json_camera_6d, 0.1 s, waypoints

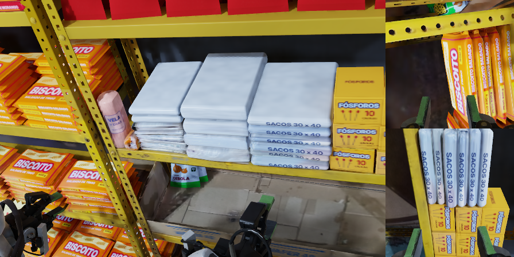R 144 159 828, 45 -56 70, -17 -82 -54, 62. L -381 211 1236, 56 -31 77, 0 93 38, 42. Camera 1042, -20 -76 -62
{"right": {"position": [0.144, 0.159, 0.828], "rotation": [-0.879, -0.123, 0.461, -0.171, -0.821, -0.544], "gripper": 0.062}, "left": {"position": [-0.381, 0.211, 1.236], "rotation": [0.827, 0.207, -0.523, 0.005, 0.927, 0.375], "gripper": 0.042}}

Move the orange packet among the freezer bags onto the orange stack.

{"right": {"position": [0.143, 0.159, 0.829], "rotation": [-0.878, -0.124, 0.463, -0.169, -0.824, -0.541], "gripper": 0.062}, "left": {"position": [-0.378, 0.212, 1.241], "rotation": [0.826, 0.207, -0.525, 0.004, 0.928, 0.372], "gripper": 0.041}}
